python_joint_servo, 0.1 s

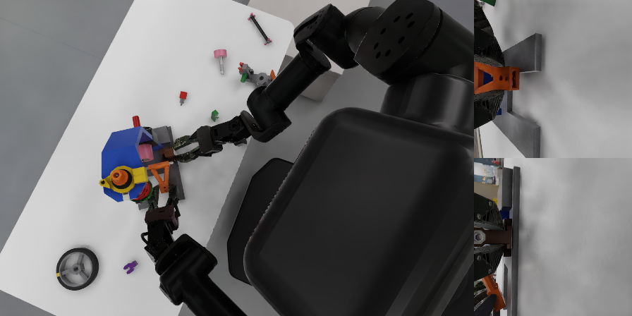R joints -24 -40 82 -78 135 16 17, 415 -77 31, 71 50 -50, -58 81 -1, 18. L joints 4 11 -18 -90 164 -21 39, 403 30 38, 43 -63 -65, 82 57 -1, 30. Camera 161 16 958, 7 -16 -98, -93 -38 0
right.servo_j([-0.425, -0.696, 1.435, -1.358, 2.348, 0.281, 0.300])
right.gripper.move(0.018)
left.servo_j([0.073, 0.196, -0.321, -1.574, 2.855, -0.360, 0.677])
left.gripper.move(0.030)

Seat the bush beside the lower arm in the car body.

right.servo_j([-0.414, -0.714, 1.438, -1.371, 2.353, 0.295, 0.306])
right.gripper.move(0.000)
left.gripper.move(0.000)
